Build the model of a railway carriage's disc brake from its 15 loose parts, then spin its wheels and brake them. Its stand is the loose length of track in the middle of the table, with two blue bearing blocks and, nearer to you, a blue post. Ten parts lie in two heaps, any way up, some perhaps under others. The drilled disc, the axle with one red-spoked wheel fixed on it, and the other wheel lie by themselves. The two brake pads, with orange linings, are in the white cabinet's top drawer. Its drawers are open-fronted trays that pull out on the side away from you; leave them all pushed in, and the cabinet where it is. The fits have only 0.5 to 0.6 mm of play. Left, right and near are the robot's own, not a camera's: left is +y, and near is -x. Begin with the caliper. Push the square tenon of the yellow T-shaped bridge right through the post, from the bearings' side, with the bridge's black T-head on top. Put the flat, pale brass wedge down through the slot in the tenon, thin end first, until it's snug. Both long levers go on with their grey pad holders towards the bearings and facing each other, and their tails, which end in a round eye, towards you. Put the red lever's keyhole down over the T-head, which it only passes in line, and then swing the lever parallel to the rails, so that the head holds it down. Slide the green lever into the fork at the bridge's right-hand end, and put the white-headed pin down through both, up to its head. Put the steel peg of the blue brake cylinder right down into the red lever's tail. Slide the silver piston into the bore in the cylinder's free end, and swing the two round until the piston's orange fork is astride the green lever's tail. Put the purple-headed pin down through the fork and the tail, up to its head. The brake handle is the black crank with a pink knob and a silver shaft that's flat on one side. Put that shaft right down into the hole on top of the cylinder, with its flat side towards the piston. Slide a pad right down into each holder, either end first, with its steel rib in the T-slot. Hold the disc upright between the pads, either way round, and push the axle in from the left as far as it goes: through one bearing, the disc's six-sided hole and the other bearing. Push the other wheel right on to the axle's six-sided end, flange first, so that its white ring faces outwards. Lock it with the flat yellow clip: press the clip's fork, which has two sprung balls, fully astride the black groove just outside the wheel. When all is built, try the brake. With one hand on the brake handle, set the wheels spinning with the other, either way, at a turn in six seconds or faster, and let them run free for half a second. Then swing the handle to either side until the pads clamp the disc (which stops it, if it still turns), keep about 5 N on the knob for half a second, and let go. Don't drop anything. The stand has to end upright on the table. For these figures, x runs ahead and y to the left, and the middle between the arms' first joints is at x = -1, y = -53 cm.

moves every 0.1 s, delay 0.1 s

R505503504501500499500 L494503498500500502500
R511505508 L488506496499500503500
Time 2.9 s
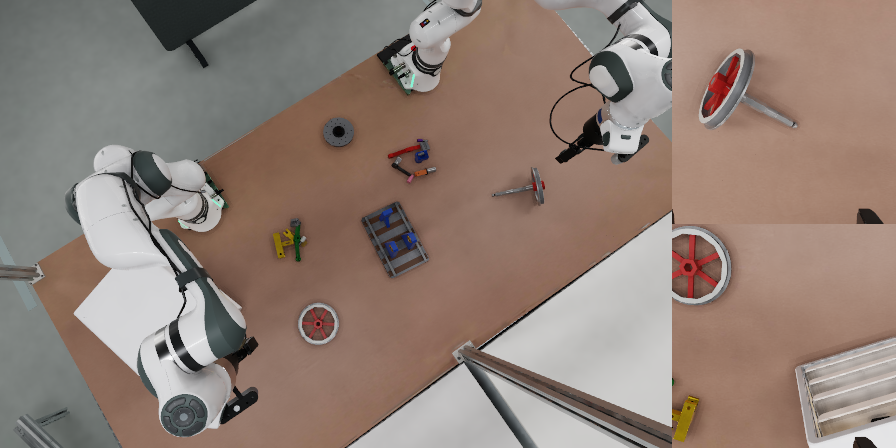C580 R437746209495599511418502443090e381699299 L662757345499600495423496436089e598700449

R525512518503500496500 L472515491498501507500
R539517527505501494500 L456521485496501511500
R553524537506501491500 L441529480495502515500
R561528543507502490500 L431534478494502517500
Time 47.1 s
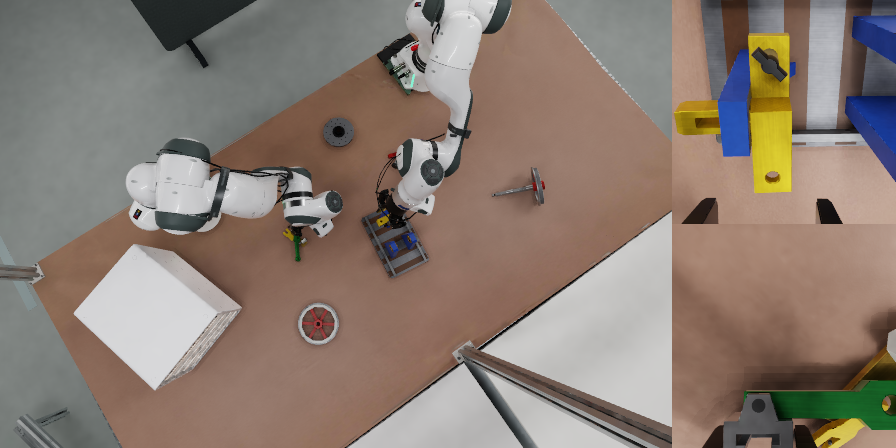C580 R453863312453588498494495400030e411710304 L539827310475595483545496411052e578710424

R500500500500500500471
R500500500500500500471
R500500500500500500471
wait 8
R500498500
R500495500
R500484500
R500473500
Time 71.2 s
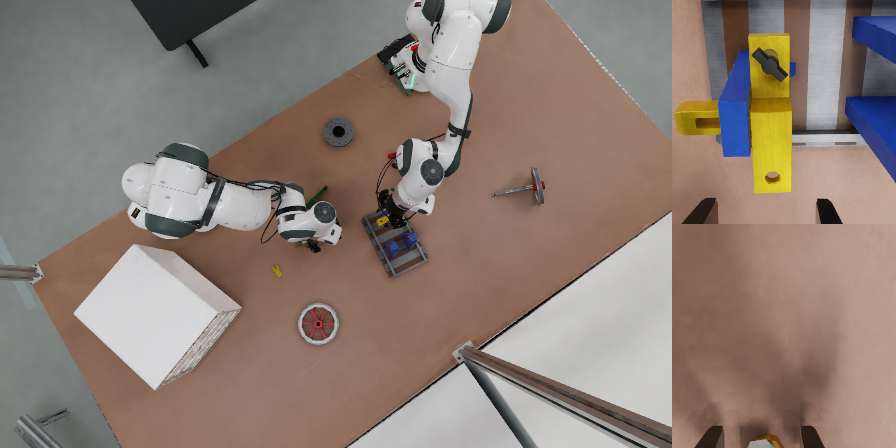C580 R469864295478597490541500409041e408709301 L539827310475595483546496411052e578710424

R497498500
R497499500
R498500500
hold
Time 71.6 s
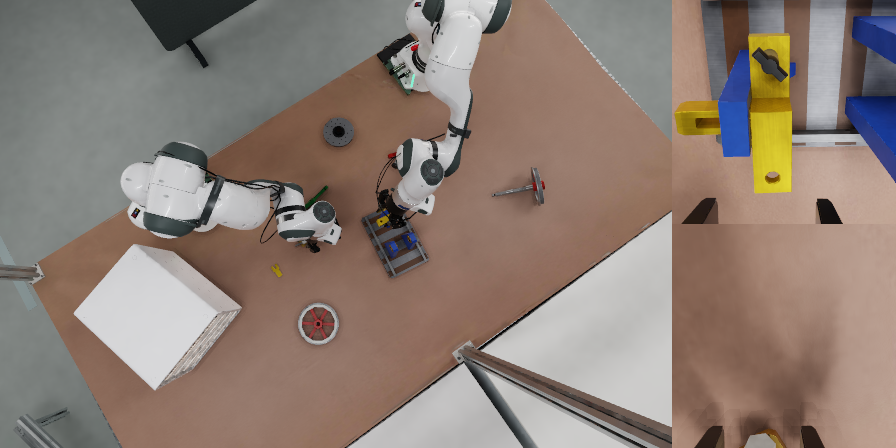C580 R469864295478597490541500409041e408708302 L539827310475595483546496411052e578710424

hold
hold
hold
R500500500501500500460
R500500500501500500460
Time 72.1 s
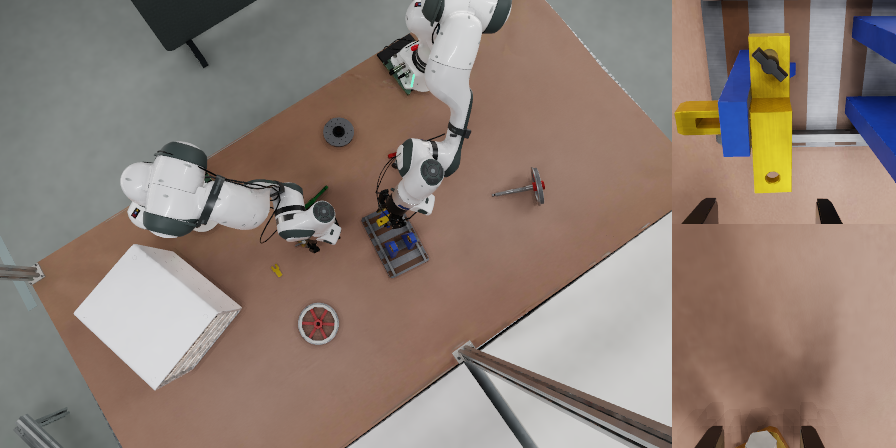C580 R468864295478597490541500409039e408708302 L539827310475595483546496411052e578710424

R500500500501500500461
R500500500501500500479
R500500500501500500485
R500500500501500500485
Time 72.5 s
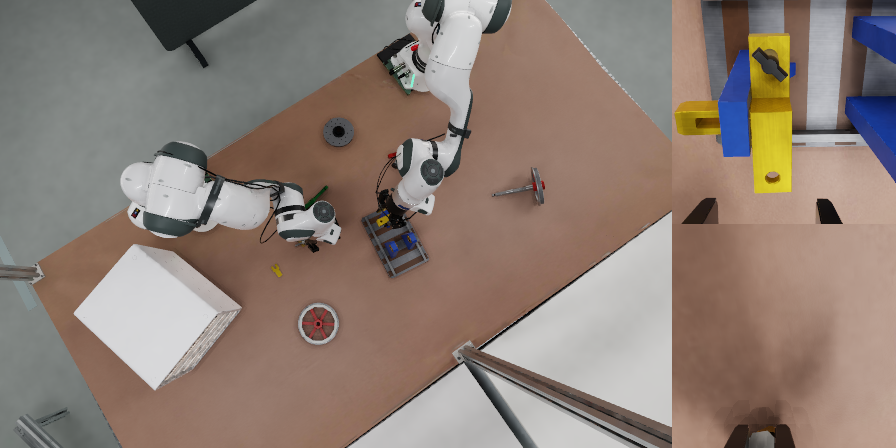C580 R468864294478597490541500409015e408708302 L539827310475595483546496411052e578710424

R500500500501500500485
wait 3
R501500502
R501500502
R501500502
R501500502
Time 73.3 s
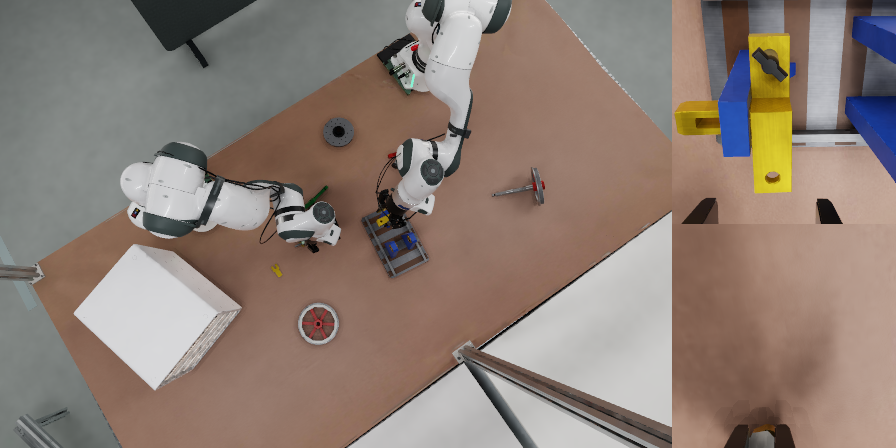C580 R468864294478597490541500409015e408708302 L539827310475595483546496411052e578710424

R501500502
R501500502
R501500502
hold
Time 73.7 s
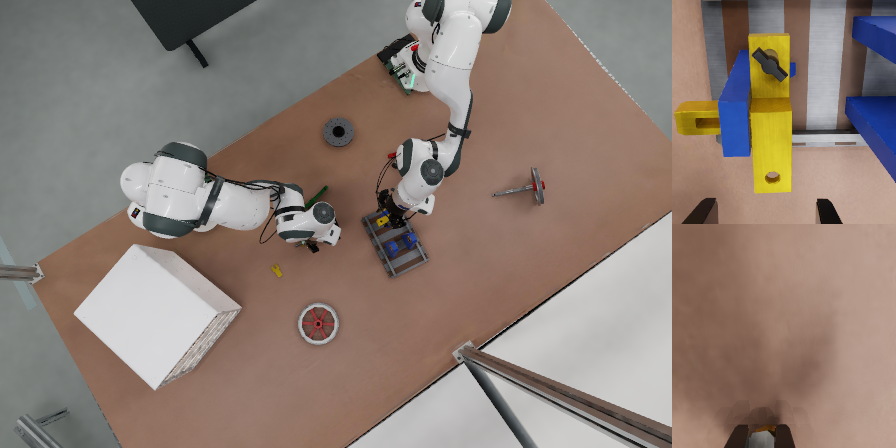C580 R468864294478597490541500409015e408708302 L539827310475595483546496411052e578710424

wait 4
R501497500
R501494500
R501484500
R500474499499499500490
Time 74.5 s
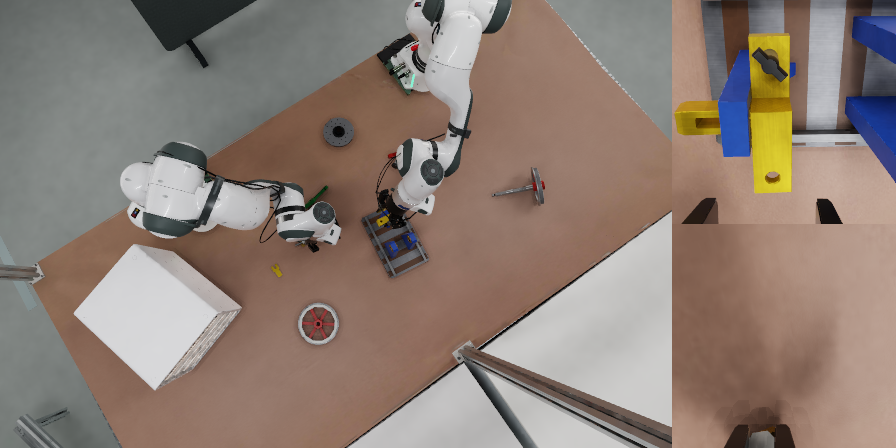C580 R469862295478597492541501409015e406707303 L539827310475595483546496411052e578710424

R502465498498492500490
R504460498498485500490
R508466499498472501490
R511475500497462503490
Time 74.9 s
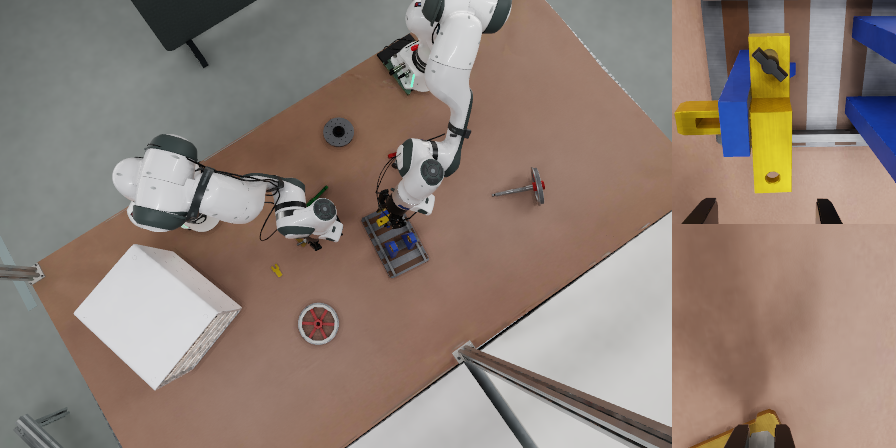C580 R472853295481597488557501418015e402704306 L539827310475595483546496411052e578710424

R515489501497451505490
R520499499495444507490
R524505498494440509490
R529509500494438511490
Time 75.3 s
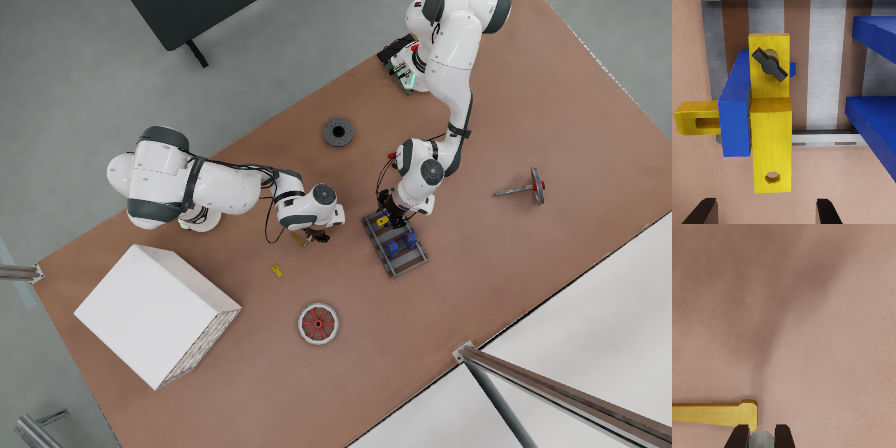C580 R475850296485596476589503454015e401703308 L539827310475595483546496411052e578710424

R531514502494442513490
R531519503494447514490
R528526502494458513490
R524531501495467510490
